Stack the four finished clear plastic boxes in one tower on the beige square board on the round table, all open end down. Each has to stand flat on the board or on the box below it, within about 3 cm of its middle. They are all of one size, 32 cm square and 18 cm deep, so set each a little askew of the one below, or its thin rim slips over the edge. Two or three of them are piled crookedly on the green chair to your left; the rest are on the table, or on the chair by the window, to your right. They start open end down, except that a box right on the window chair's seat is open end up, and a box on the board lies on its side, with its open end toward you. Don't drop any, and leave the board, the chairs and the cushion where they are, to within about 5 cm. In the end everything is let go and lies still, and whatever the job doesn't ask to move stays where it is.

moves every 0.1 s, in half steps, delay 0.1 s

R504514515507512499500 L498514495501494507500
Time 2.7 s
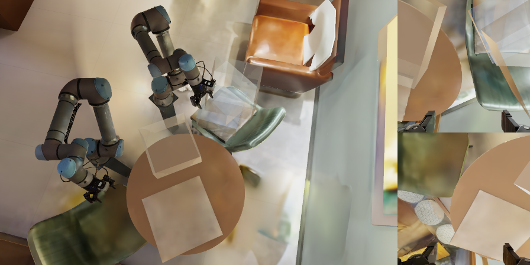C573 R388851276533589468570500571088 L517851402534587466572500570088

R506528531516524498500 L495528491501486513500
R513556560530548496500 L490554483501474527500
R518578584544568493500 L487576475503462538500
R525598609555588493500 L483598469503452547500
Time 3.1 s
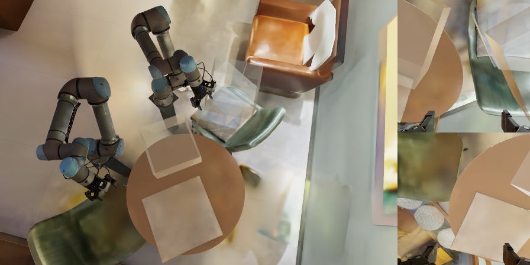C573 R389854279531590470577495564088 L516854401531589467568503573088

R530610626562600492500 L479610463505446554500
R534618639566608494484 L476618459506442557483
R537620645568612495484 L475620457507438560483
R540620650570614495464 L472620453509438560464
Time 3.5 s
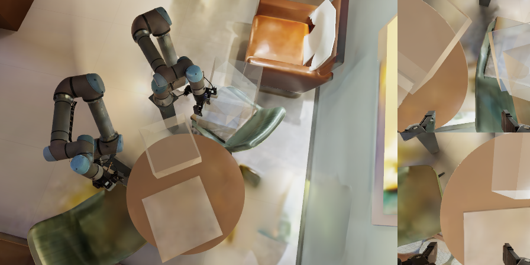C573 R393868295524596484596479521088 L514868396516595475546516587088

R541620651571616496464 L472618453511436561464
R545618653571616498460 L471616451511436561460
R548616651572616499461 L469614450512436562462
R552614651572616501460 L472612449512436562460
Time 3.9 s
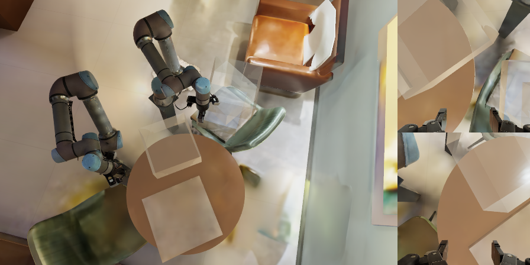C573 R398882313523597502592479468052 L510882390496598480517520596051

R554612652574616501462 L472610449512436562461
R556606647573612503460 L473606451512436562460
R556602642570610504466 L475602457513438560465
R550586622562596503475 L479588463512446553475
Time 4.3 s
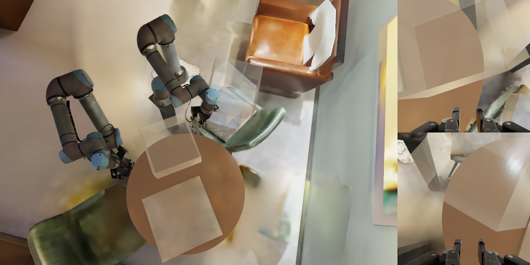C573 R404894329527595517570493429021 L507893385479596482490516598020

R544574604555582504484 L484576471511452546485
R532550573538556503494 L489552480508466532494
R520532546525536502500 L494534489505478519500
R510518526513520501500 L496520494502488510500
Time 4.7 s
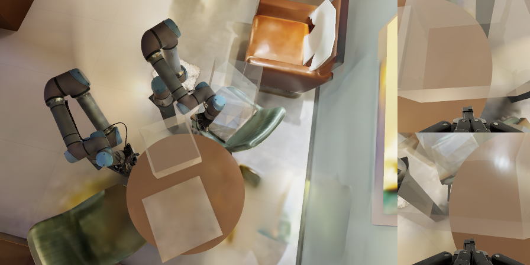C573 R409903342534590528541512410001 L505902381464591480468508594000

R505508513506510501500 L499510497502494505500
R501504507 L501506498
R501502503
hold
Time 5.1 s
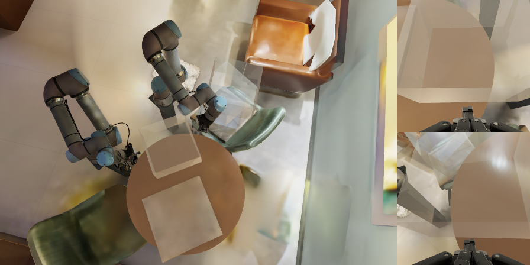C573 R410905344535589529535516408001 L505904381462590480464506593000

hold
hold
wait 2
R508524501 L493524497
R515550505501498503500 L487552494
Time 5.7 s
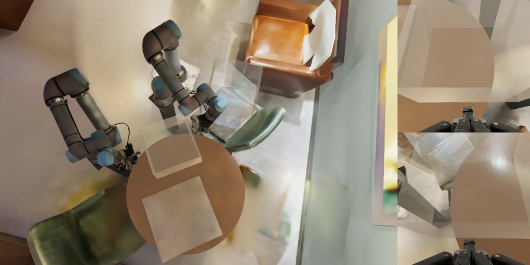C573 R410905344535589529535516408001 L505904380462590480464506593000

R526586509 L478592490
R536616513504498506500 L470622489
R537618514503500503500 L466622488
R535610515500500500500 L464610487
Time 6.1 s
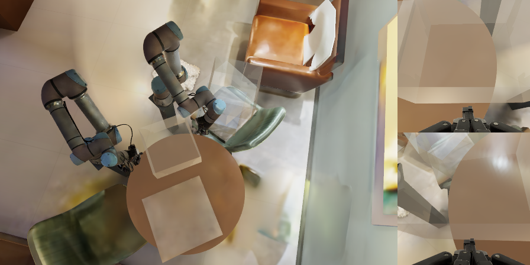C573 R413913345534589530535517408001 L503913379462590480464506593000

R532580516 L462578488
R529550515 L462550488
R521528511 L469528491
R514514508 L478514495
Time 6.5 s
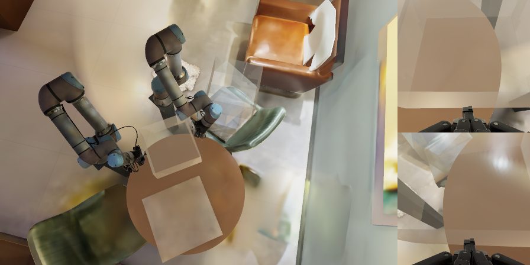C573 R417924346535589530536517408001 L499924378462590480464506593000

R508506506 L486508498
R505504504 L492504499
R503502503 L494502499
R501500503 L494502499
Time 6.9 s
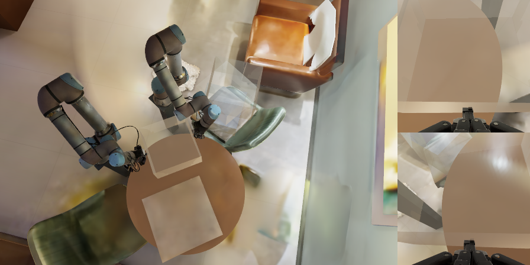C573 R418925347535589529535516408000 L498925377462590480464506593000

L494502499
L494502499
L494502499
L494502499
L494502499
L494502499
L494502499
L494502499
L494502499
L494502499
R504488495 L494490493
R505474489 L497476486
R509454475503502497500 L499456471498502504500
R511436459 L504436456
R514434447502502494500 L505432443498502506500
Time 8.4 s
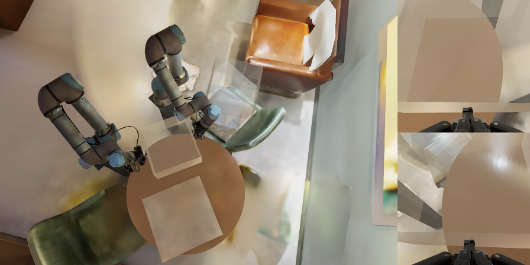C573 R419923346534589530535517408000 L498923376462590480464506593000

R517438440502502494500 L507436433498502506500
R514454452 L504454445
R511470465 L501470461
R508482482 L500484476
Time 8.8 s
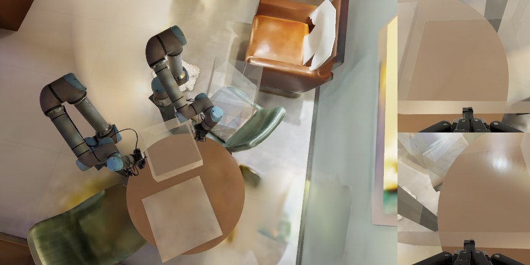C573 R420916339536588530535517408001 L499915369461590479465506593000

R506490492 L497492488
R503494497 L494496493
R503496499 L493498495
R503496499 L493498497
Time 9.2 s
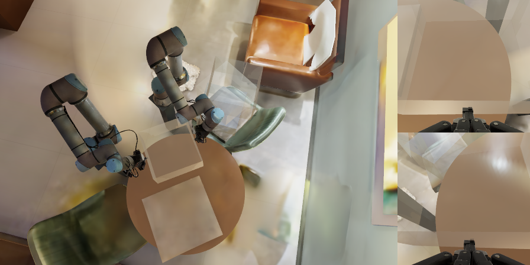C573 R420915337537588530535517408001 L500914367460589479465506593000

R504496500 L494500498
R504496500 L494500498
R504496502 L494500498
R504496502 L494500498
R504496502 L494500498
R504496502 L494498498
R504496502 L494498498
R504496502 L494498498
R508486482 L497488477498502504500
R510476461503502497500 L502476455
R517466420505502493500 L510464413499504508500
R523460386506504492500 L514454377498504510500
R529460351507504490500 L521456341497504512500
R534462327507506488500 L525460317496504514500
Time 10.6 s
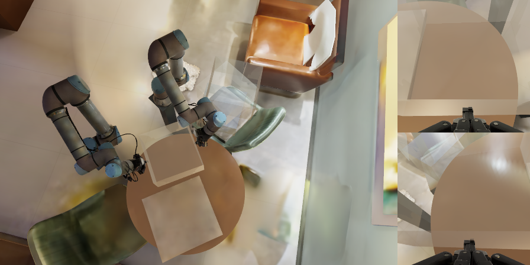C573 R422911327539587531534518408000 L502909356458588479466505594000

R536470311506506485500 L528468301496504514500
R538476303506506485500 L527476292498504514500
R539480299506506485500 L529482288499504513500
R540482297506506485500 L527484287499504513500
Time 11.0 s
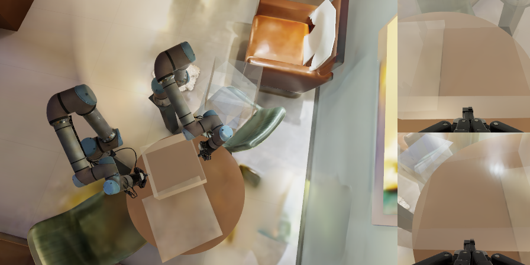C573 R426908308543584532533518407001 L506906336454586479466505594000

R540482297507506488500 L528486285498504510500
R542484298507506488500 L528488285498504510500
R544484299507506488500 L528488285498506510500
R545484301507506488500 L527490287499506508500
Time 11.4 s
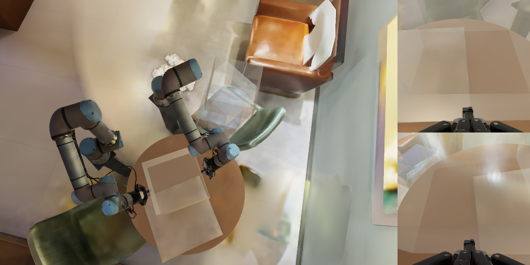C573 R430905283548581533532519407001 L510904311450584479467504594000

R545486301506506487500 L526492289499506508500
R543488301506506487500 L523496290499506506500
R537496309505504489500 L516504302501504503500
R533502318504504491500 L509510314
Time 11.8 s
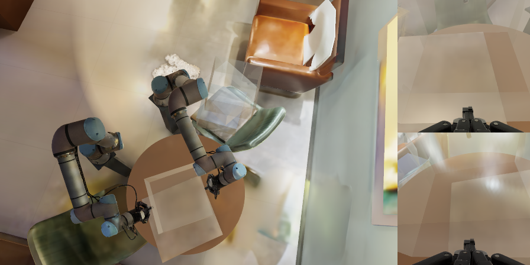C573 R436904256553578534530520407001 L516903282447582480469504595000

R523524346502500494500 L501532346504500495500
R517544376 L496550374504498491500
R510558417500498500500 L490564413505498489500
R506568450 L487570444505498489500
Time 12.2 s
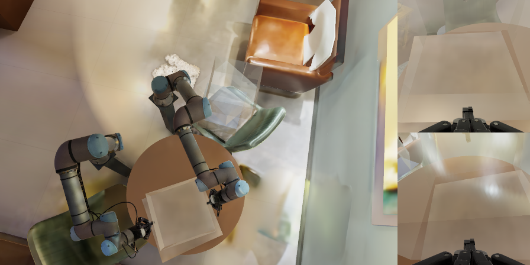C573 R438906240554577534530520407001 L518906266449584481469503595000

R505554474 L486554466503500493500
R505538489 L485538478
R503522497 L486522487
R504512502 L486512492
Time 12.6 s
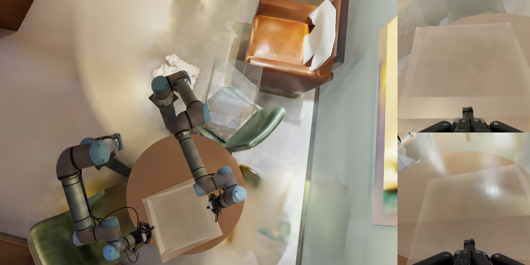C573 R438913235554577534530520407001 L518912261453586482468503595000

R504506502 L485506494
R506502502 L485504494
R506502502 L485504495
R506500502 L485502494
R506500502 L485502495
R505500504 L485502495
R505500504 L485502495
R505500504 L485502495
R506500502 L485500494
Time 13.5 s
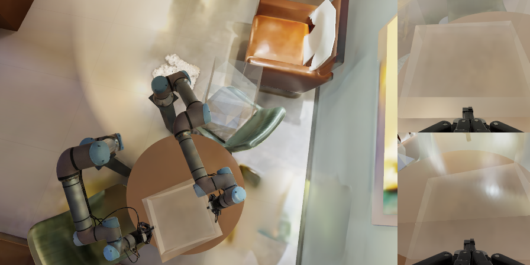C573 R438914235554577534530520407001 L518913261453586482468503595000

R506500502 L485500494
R506500502 L485498494
R499508502 L483506495
R494516499 L479516493
R487524499 L475524491
R484530497 L473528493
R487524499 L477520492
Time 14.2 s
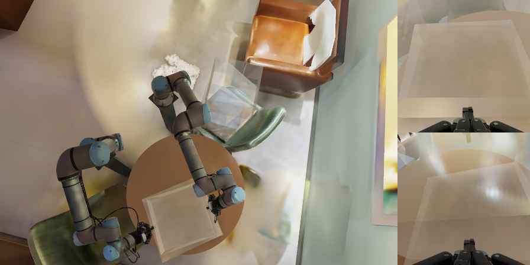C573 R437915234554577534530520407001 L517916261453586482469503595000

R492518499 L481512494
R480510496 L502506501
R467506490 L521500507
R448504508503502503500 L534498523500502496500
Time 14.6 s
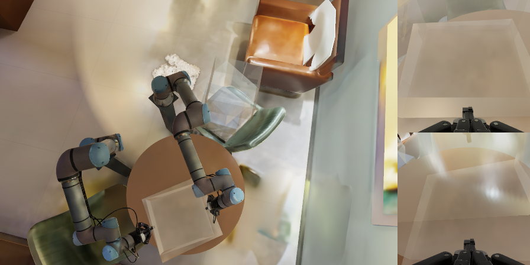C573 R435917234554577534531520407001 L516917260452586482469503595000

R434504526503502508500 L546502540500502489500
R418502573507504514500 L550504570504504480500
R407502614510506522500 L552498592507506475500
R401502658515508526500 L562492618507508473500
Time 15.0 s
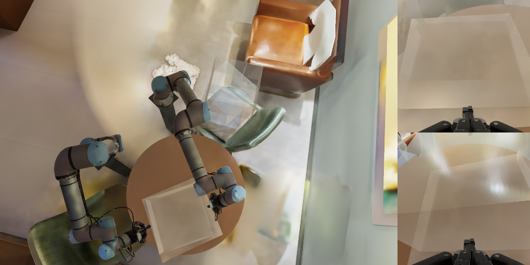C573 R428918237552578535529522407001 L520918265455588483470503595000

R398502689518510529500 L570490635509512474500
R414500713520512530500 L582488649510514478500
R429500729520512528500 L591486657510514482500
R460498738522514525500 L598484662509516489500
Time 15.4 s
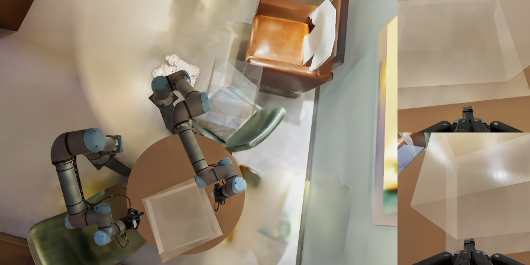C573 R416918261544581539522532408001 L530917282465593489475503597000

R488496743524514519500 L602482666510516491500
R521494742524516515500 L604482667511516496500
R546492740524516510500 L604482667510518498500
R573490734524516506500 L605482665512518498500
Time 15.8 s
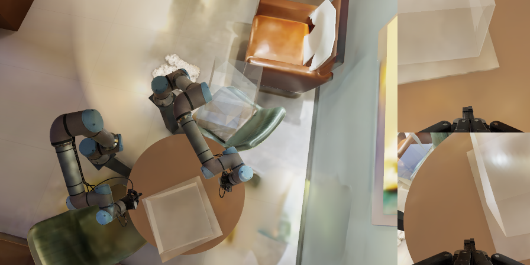C573 R415917290540581544513542410001 L542915301468595495481499598000

R590490729524516504500 L606482664511518500500
R606490723523516501500 L605482661511516500500
R617488718522516499500 L603482660511516500500
R625486715522516499500 L602480657510516502500
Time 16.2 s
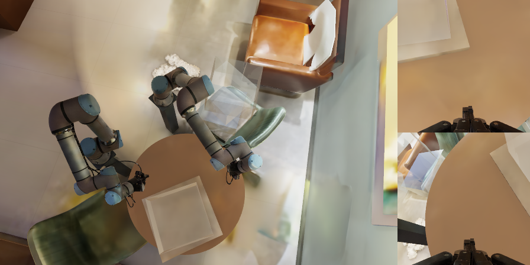C573 R427916317542577549507551414001 L555913321468595501489495599000

R628484712522514499500 L601478655508516501500
R631482711524514500500 L603478656508516501500
R633480712524514500500 L603478656509516500500
R634480713525512498500 L603478656509516500500
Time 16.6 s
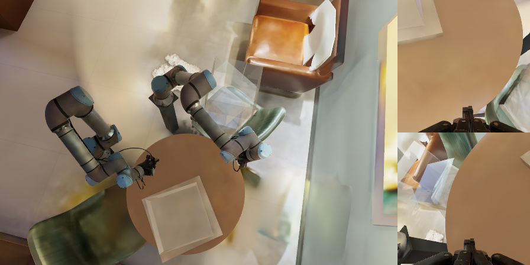C573 R443914342546572552502558419001 L568911339467594507495491599000

R634480713527512499500 L604478656509516500500
R634478715527512499500 L603480656510516502500
R631478716527512499500 L602484657510516502500
R629478715527512499500 L601484659510516502500
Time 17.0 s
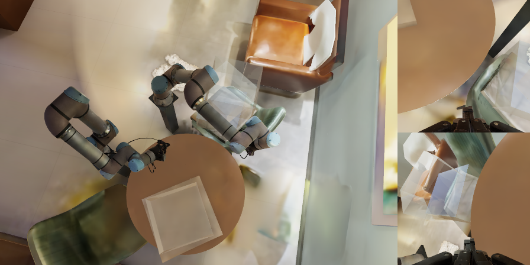C573 R457912363549567556499565424001 L579908356468594512501488599000

R629476715527512499500 L598482660510516502500
R629474715527512499500 L595482663512516503500
R631474716528512497500 L592482664512516503500
R632476714528512497500 L584482669511514505500
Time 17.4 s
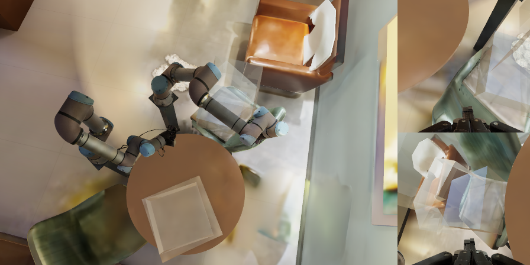C573 R473909389552560561495573432001 L591906375468593518507483598000

R632478714528514495500 L578482673513514506500
R634478715528514495500 L569482678512512507500
R634480715530514496500 L560482683514512508500
R634478713531514494500 L549480689514510508500
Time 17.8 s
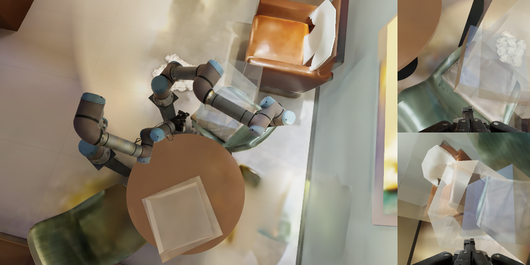C573 R491906417557551564493581442001 L601903398467591525514478597000

R634478713531514494500 L540480694514510508500
R630478707529514493500 L532480693516508509500
R627478701529514493500 L527480690516508509500
R610482674527512494500 L521480668514508508500
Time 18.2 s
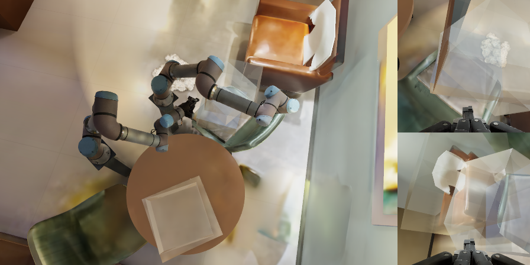C573 R508903442562542566492588452001 L606901421465588532519473594000

R594484650522510494500 L515482646510506507500
R566490605517508496500 L510486602507504505500
R541494566510504498500 L506490566
R523498536504502500500 L502496536
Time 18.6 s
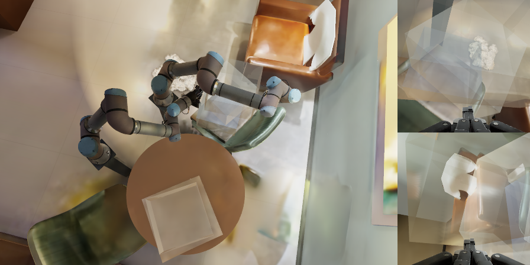C573 R517901457565535567493591460001 L608900436464586536521470593000

R512500518 L501498518
R505500509 L500498509
R503502503 L500498504
hold
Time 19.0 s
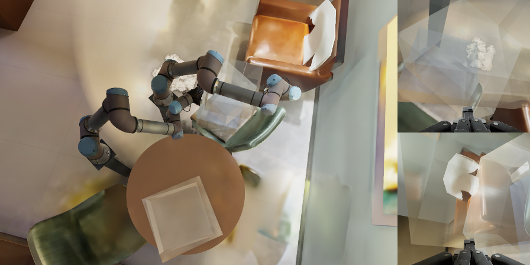C573 R519901460566534567493592461001 L608899439463585537522469593000

hold
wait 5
R494522499 L502522501
R489542500502502501500 L506544502499500497500
R497550501 L495554507500500500500
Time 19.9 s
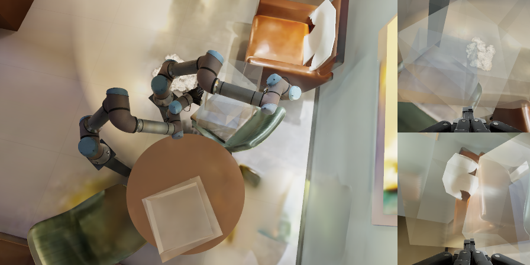C573 R519902460566534567492592461001 L608900439463585537522469593000

R509554504 L482558512
R521540502 L470544513
R531526498 L463530515
R527512499 L469516511
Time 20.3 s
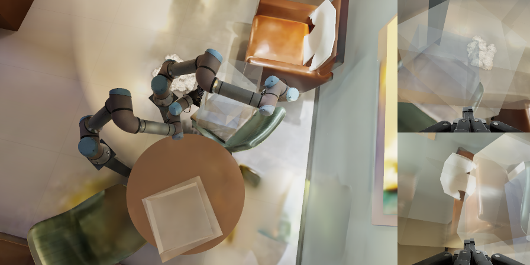C573 R520908460566534567492592462001 L606906440463585537522469593000

R520506498 L477508508
R512502498 L488504503
R508502497 L490504502
R509500495 L490504502
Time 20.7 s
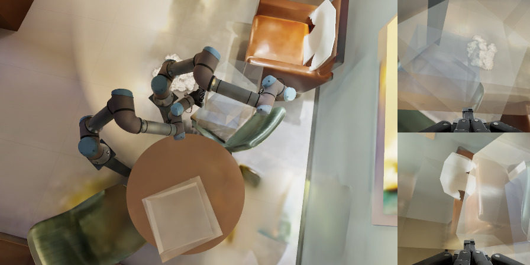C573 R522909461566534568492592462001 L605907441464586537522469593000

R507500494 L491504500
R507500494 L493502501
R508498492 L493502501
R508498492 L493502501
R508498492 L493502501
R508498492 L493502501
R508498492 L493502501
R508498492 L493502501
R507498494 L493502501
R507498494 L493504501
R501482487 L489488495502498505500
R498466480 L484472487
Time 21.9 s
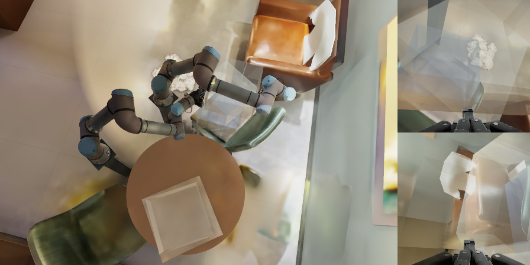C573 R522909461565534568492592462001 L604907441465586537522469593000

R486442461 L473446471502498505500
R478420445498500499500 L467426455
R459408413497500497500 L451408427497498503500
R445404385494500493500 L436392402496496500500
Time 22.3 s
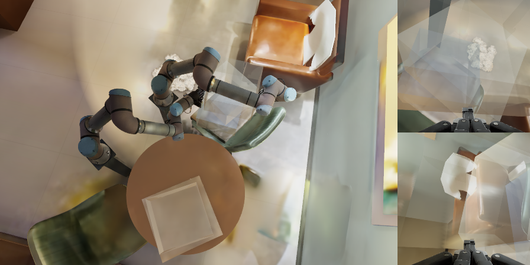C573 R519902457565534568492592462001 L602900437463585537522469593000

R431424352490498487500 L423396377492494494500
R420444328487496484500 L413404358487490490500
R415470313485494480500 L410422350484488487500
R412486305483490479500 L407438347482488486500
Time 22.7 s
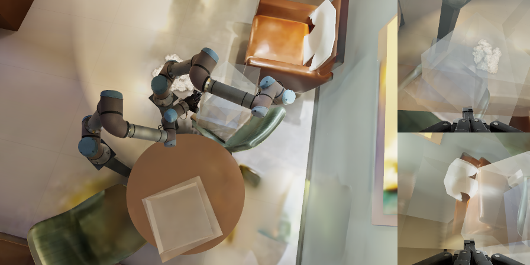C573 R512895442565534567495591459001 L595889424465588533519472594000

R415496300482488481500 L408450349480486485500
R417502300482484481500 L409458352480486485500
R419502299483482484500 L412462355480484485500
R421502300482478486500 L413464358480484487500
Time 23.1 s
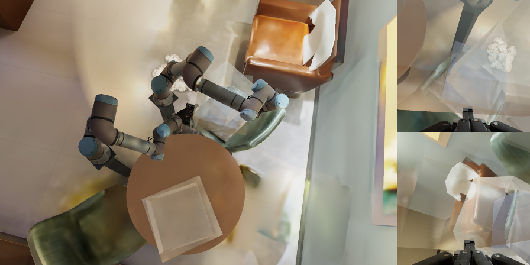C573 R501895416564534569506587451001 L584881404471593523511479597000

R424498304483478488500 L415468363482482490500
R426496309485478489500 L418470368484482491500
R439492334486482492500 L430478389487484494500
R451492357487486494500 L440482407490486498500
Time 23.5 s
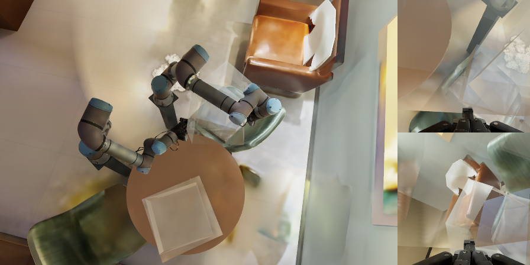C573 R492896392559537572514583446001 L575877388474596514503486599000

R467492401491490496500 L458490436494490499500
R480492437494494498500 L472496459497494501500
R489492465 L482498477
R496492483 L488500488
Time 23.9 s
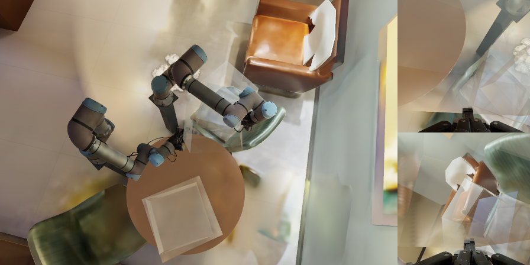C573 R488895381556539573517581444001 L570876381475596511499489599000

R499494493 L492502494
R502494496 L493502497
R501494498 L494502498
R503494499 L494502498
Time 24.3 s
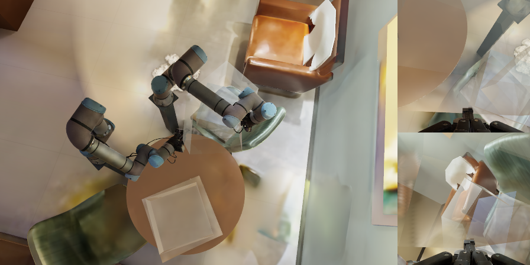C573 R487895380556539573517581444001 L570876380475596511498488599000

R503492499 L494502498
R503492499 L494502498
R503492499 L494502498
R503492499 L494502498
R503492499 L494502498
R503494499 L494502498
R503494499 L494502498
R494490478499498497500 L487500486499496502500
R485488459497496497500 L477496473497494501500
R471480422498494495500 L463492449497490503500
R458474395497492492500 L453488432494486504500
R450464369499492493500 L443484416494482508500
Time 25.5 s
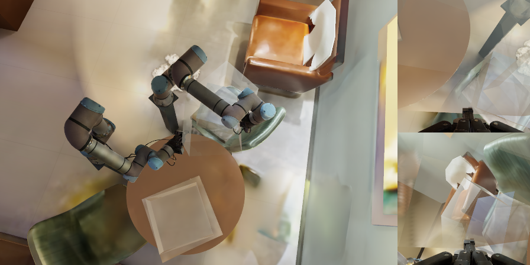C573 R485895374555540574518580443001 L568875376475596509496490599000

R442456353500492491500 L437482405495480511500
R437444338504494491500 L432480396496476514500
R435434328506496492500 L427482392498474519500
R433426312508498491500 L421482385501470522500
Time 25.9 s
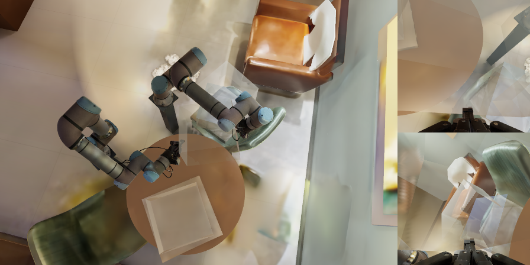C573 R478891356553538575522580444001 L561872365470595504487491599000

R432418300513500490500 L417482379501468527500
R431420291516502489500 L411482374503466529500
R434422286517506490500 L410482371504464532500
R437430283522508490500 L404484369505464533500
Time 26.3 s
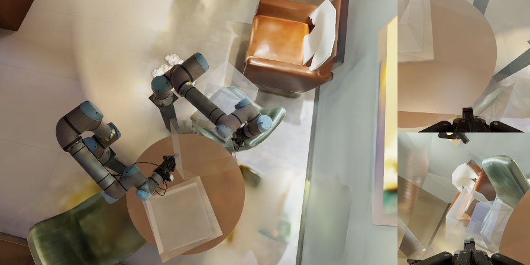C573 R471883335554534577524582447001 L553870353462592501476490597000

R441436280524508491500 L403484366507462534500
R444446277526510490500 L400484363510462533500
R447454276528510490500 L399486360510462533500
R450462273530512491500 L397486355511462531500
